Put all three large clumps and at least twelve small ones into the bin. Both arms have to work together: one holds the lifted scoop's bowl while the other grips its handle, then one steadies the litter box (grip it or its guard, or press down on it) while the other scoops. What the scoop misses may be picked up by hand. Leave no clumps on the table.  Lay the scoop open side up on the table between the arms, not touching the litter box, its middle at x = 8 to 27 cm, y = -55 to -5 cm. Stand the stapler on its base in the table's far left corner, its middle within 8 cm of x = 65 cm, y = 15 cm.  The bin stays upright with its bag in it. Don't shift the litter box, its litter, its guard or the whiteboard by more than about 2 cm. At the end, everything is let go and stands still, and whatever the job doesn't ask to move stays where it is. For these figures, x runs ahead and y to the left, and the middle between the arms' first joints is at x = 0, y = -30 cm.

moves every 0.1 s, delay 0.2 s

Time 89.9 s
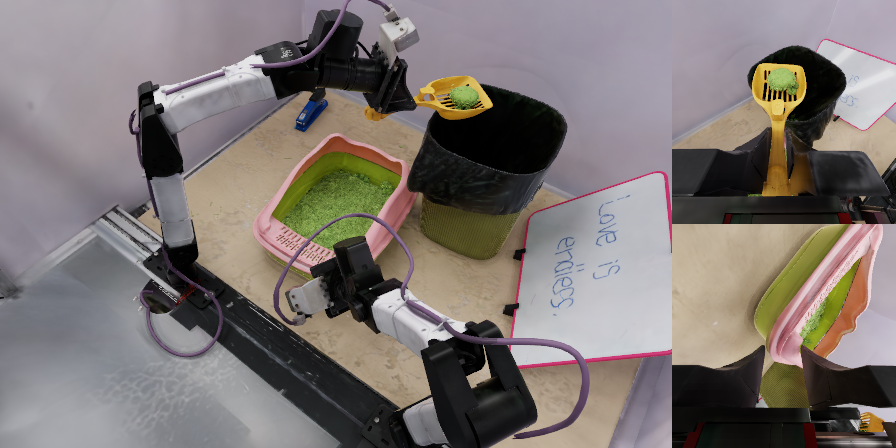C550 R504712394467570563467429562052 L537642443591532526527499404022

L521499508509506507490
L516509504513506511490
L515504500515507510490
L514499498516507507490
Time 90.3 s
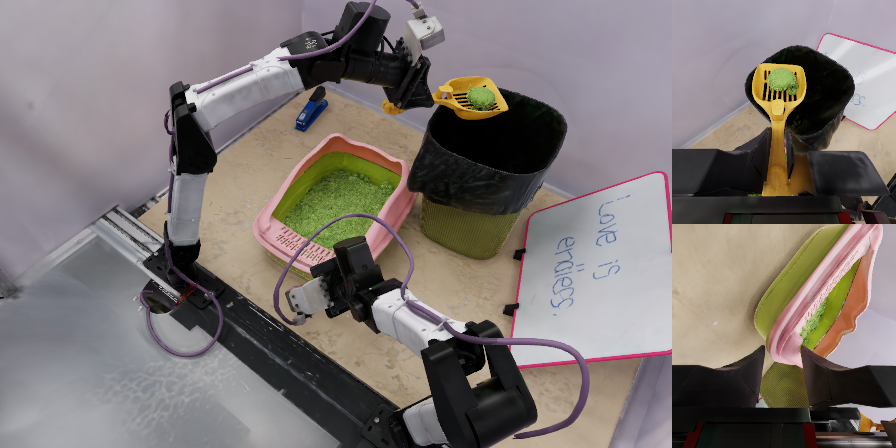C550 R504712394467570563467429562052 L546643446590537523523505403022

L506496495533514510490
L500493496550521513490
L497488498565527516490
L495488500573530517490
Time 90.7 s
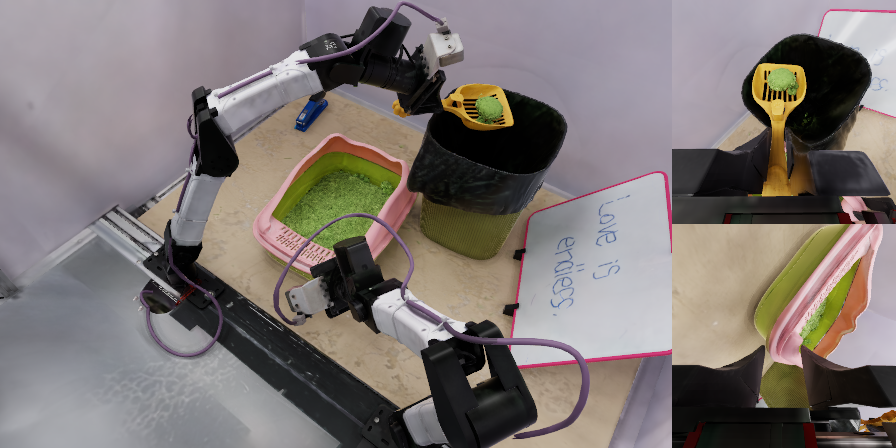C550 R504712394467570563467429562052 L551646446588541522511526404022

L493478502578532515490
L491464502580534512490
L491460503581534511490
L494461503582534511490
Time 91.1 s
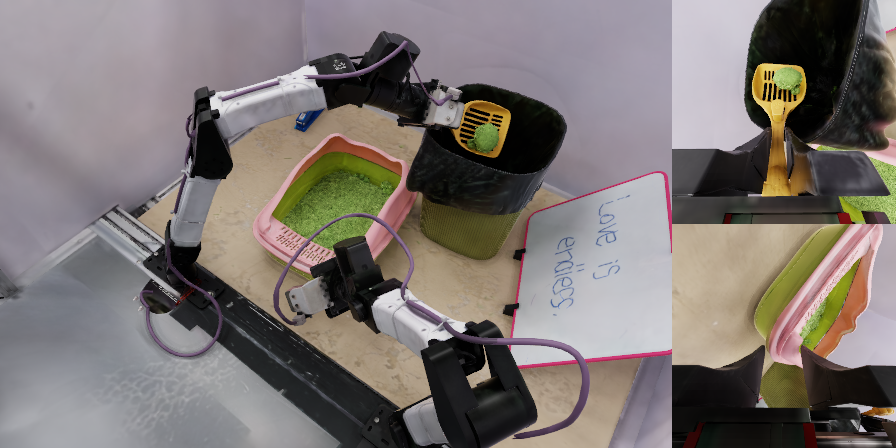C550 R504712394467570563467429562052 L552653445586547520472575440022

L497463501560525505490
L497462499539516500490
L496463499500498490490
L494467499469485484490
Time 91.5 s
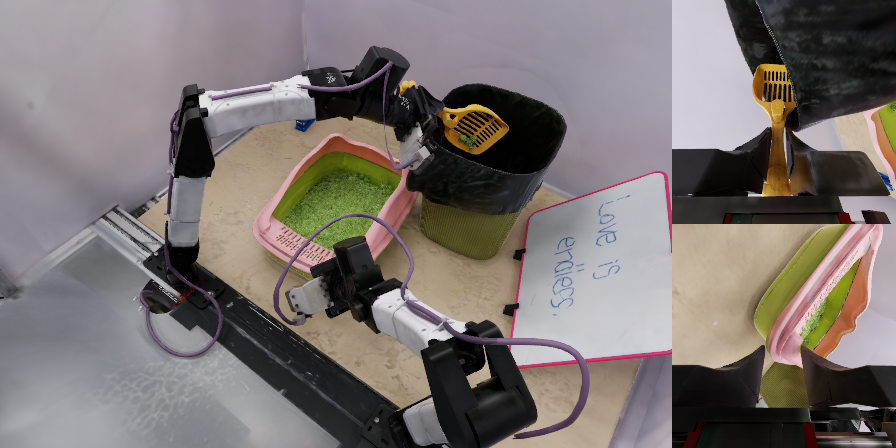C550 R504712394467570563467429562052 L552652446586547522451587508022

L492471499445474479490
L494474499432469477490
L495492498424468480490
L496509498419468483490
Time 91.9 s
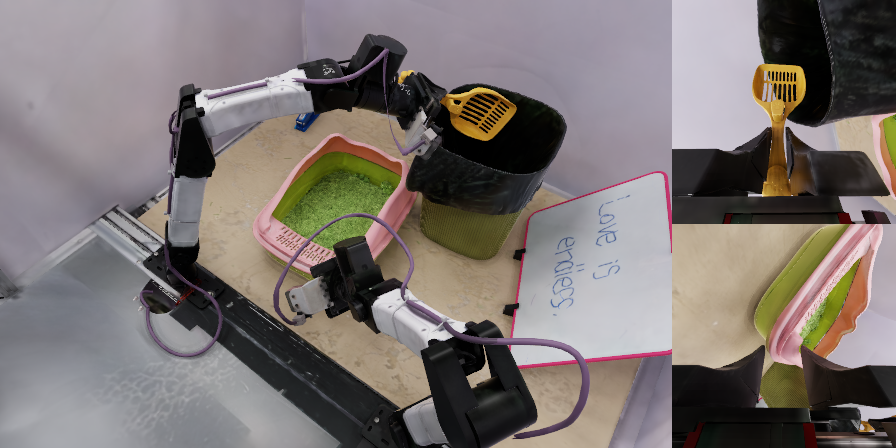C550 R504712394467570563467429562052 L552643447589539523464592486022

L495516496416469484490
L493513497415468483490
L491502497434477485490
L492491495454485486490
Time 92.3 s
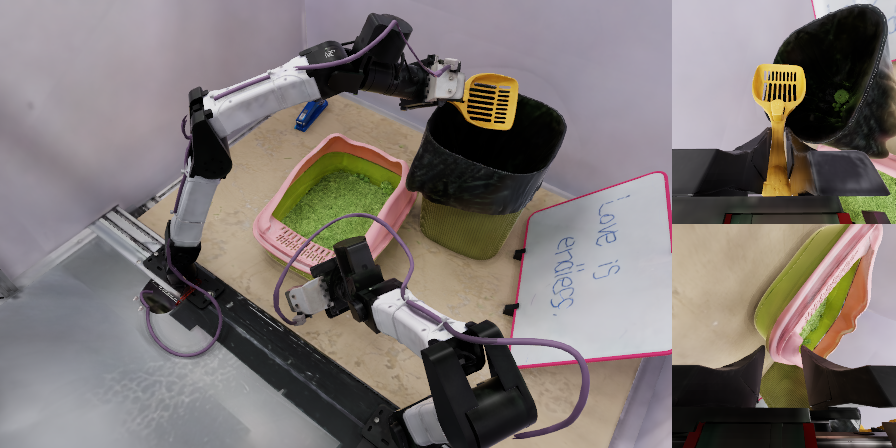C550 R504712394467570563467429562052 L552642446590537523494563422022

L485485494467491487490
L478479495473492487490
L463478495476490490490
L452469495479488492490
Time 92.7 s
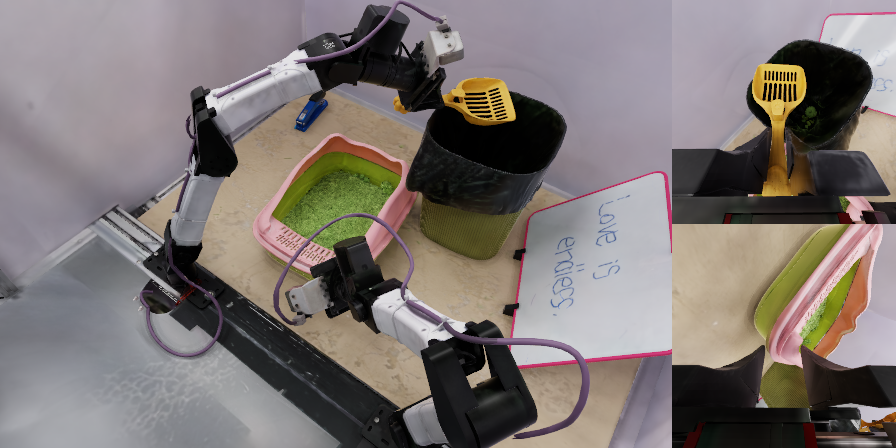C550 R504712394467570563467429562052 L551645447589539523515522404022

L454465493484489493490
L451470490487490499490
L448484490488489505490
L444495490488488511490
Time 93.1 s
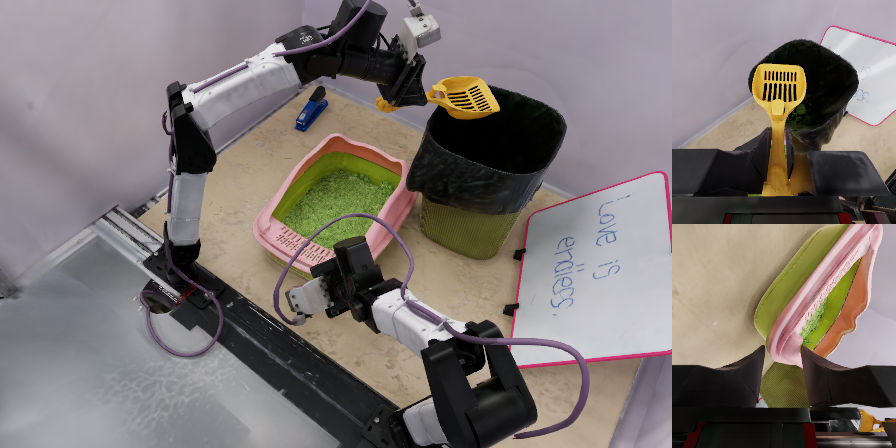C550 R504712394467570563467429562052 L542642447589539525525505403022

L450494492491489510490
L447483491492489508490
L443476489493489506490
L438472487493489506490
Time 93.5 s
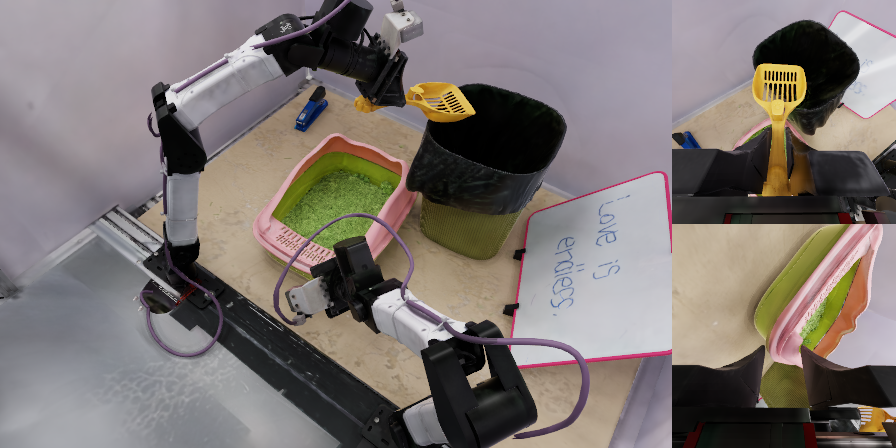C550 R504712394467570563467429562052 L531641445582549528533498406022

L445476488494490505490
L443484487493488505490
L440494487491485506490
L449498489492487506490
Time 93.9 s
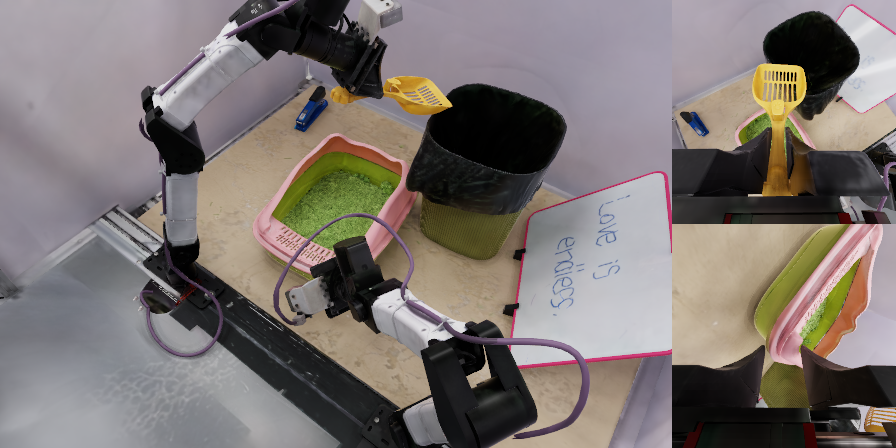C550 R504712394467570563467429562052 L519635443578554532541496409022

L457512490491486507490
L467528491490485509490
L475531493490486509490
L475532493491486509490
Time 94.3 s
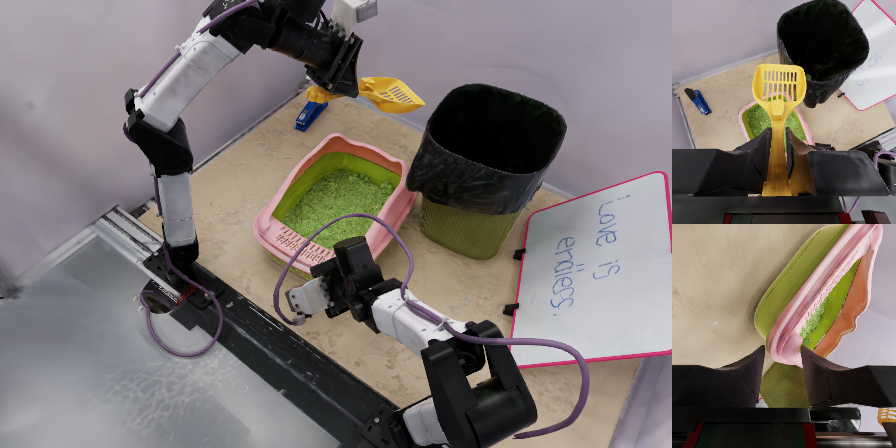C550 R504712394467570563467429562052 L508635441571560537551493414022

L473529494491486508490
L469532492491486509490
L469532492490485508490
L469533491490484509490
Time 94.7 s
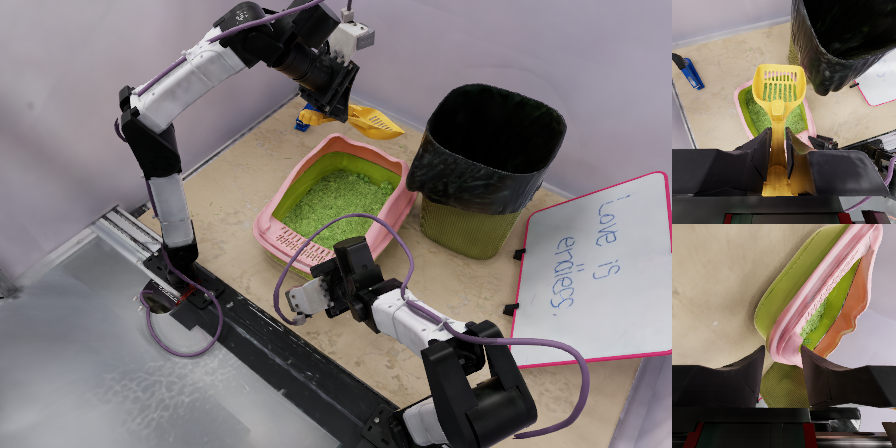C550 R504712394467570563467429562052 L503648439558572538561492421022

L470533491490485509490
L474535493491485509490
L477538494491485510490
L480537496491485509490
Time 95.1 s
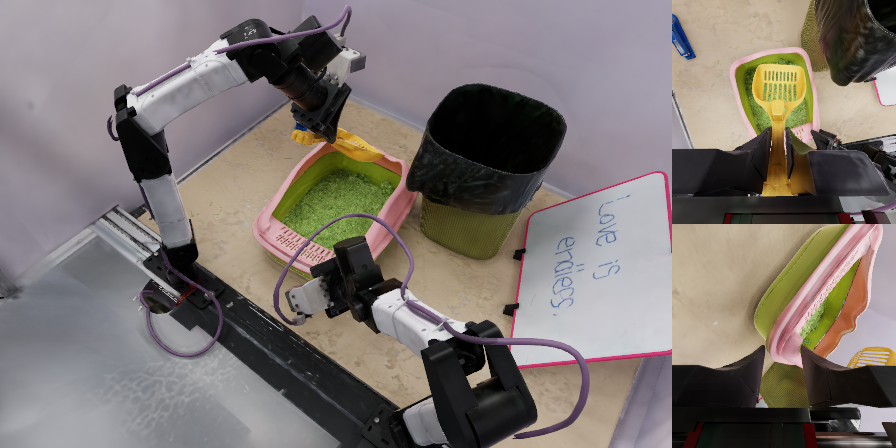C550 R504712394467570563467429562052 L497660437546581537570492430022

L487538499492485507490
L493539502493485506490
L498541504494485506490
L500528505496488504490
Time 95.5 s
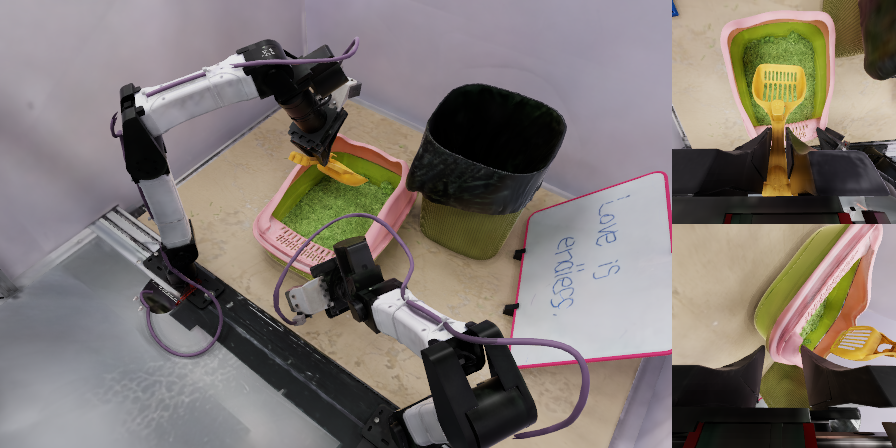C550 R504712394467570563467429562052 L493673435533588533578494438022

L501532507498489503490
L501536507500490502490
L498534507501491502490
L498530507503492500490
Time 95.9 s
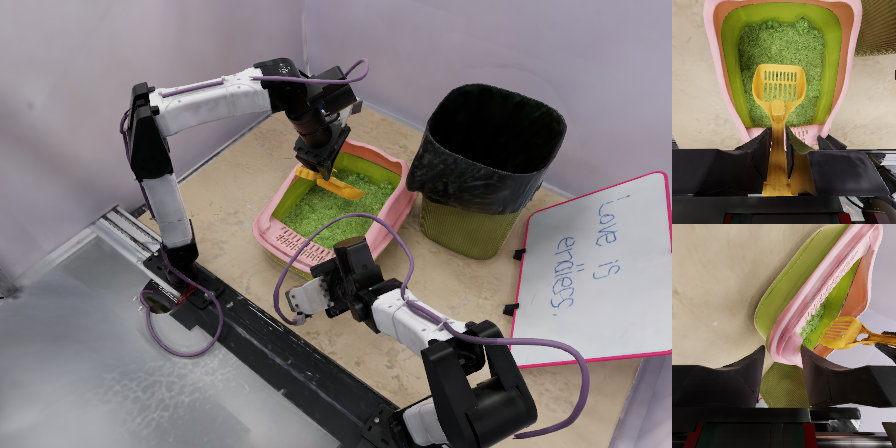C550 R504712394467570563467429562052 L494684435527591532583494445022

L499523508505494498490
L498516507505495498490
L499509509506495497490
L501503511507495495490
